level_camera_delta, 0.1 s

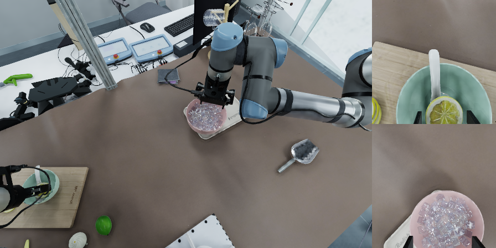R 108 583 417, 0 100 -1, -96 0 28, 87. L -582 728 106, -9 95 30, 96 0 28, 69. Camera 799, 0 87 49, 100 0 0

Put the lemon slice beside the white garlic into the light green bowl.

R500500500500500500501 L503451495495500498518
